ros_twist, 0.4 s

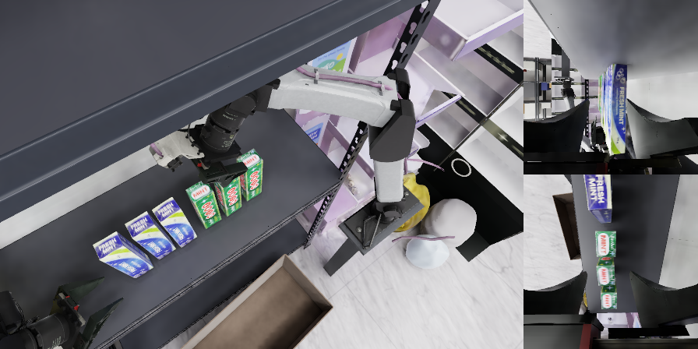R 252 -62 224, 3 50 -86, 100 -1 3, 74. L 205 257 81, 15 -65 -74, 97 24 -1, 63. Camera -60 40 795, 38 -27 -88, -58 -81 0

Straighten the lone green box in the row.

right_twist: {linear: {x: -0.001, y: 0.044, z: -0.072}, angular: {x: 0.00, y: 0.01, z: 0.00}}
right_gripper: {position: 0.075}
left_twist: {linear: {x: 0.000, y: 0.000, z: 0.000}, angular: {x: 0.00, y: 0.00, z: 0.00}}
left_gripper: {position: 0.063}
